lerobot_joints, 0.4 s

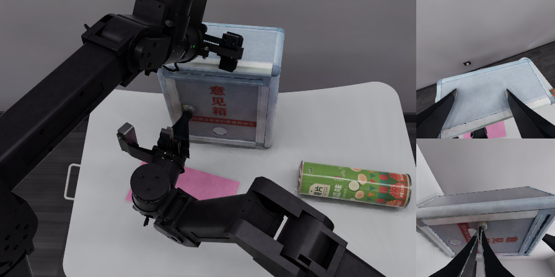R joints 61 156 103 64 76 -94, 421 103 139, 96 -27 -2, -1 -10 100, 4. L joints -28 109 102 -34 -5 -4, 485 54 291, 66 -28 -70, -39 -92 1, 87. Camera -4 -1 845, 48 7 -88, 2 -100 -7
{"right_j1.pos": 61.0, "right_j2.pos": 156.3, "right_j3.pos": 102.9, "right_j4.pos": 64.1, "right_j5.pos": 76.2, "right_j6.pos": -93.6, "right_grip.pos": 5, "left_j1.pos": -28.4, "left_j2.pos": 109.4, "left_j3.pos": 102.2, "left_j4.pos": -34.3, "left_j5.pos": -4.9, "left_j6.pos": -3.7, "left_grip.pos": 99}

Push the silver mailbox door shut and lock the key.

{"right_j1.pos": 60.6, "right_j2.pos": 158.0, "right_j3.pos": 104.2, "right_j4.pos": 67.8, "right_j5.pos": 75.7, "right_j6.pos": -105.3, "right_grip.pos": 0, "left_j1.pos": -28.4, "left_j2.pos": 110.6, "left_j3.pos": 101.3, "left_j4.pos": -37.8, "left_j5.pos": -4.4, "left_j6.pos": -3.7, "left_grip.pos": 100}
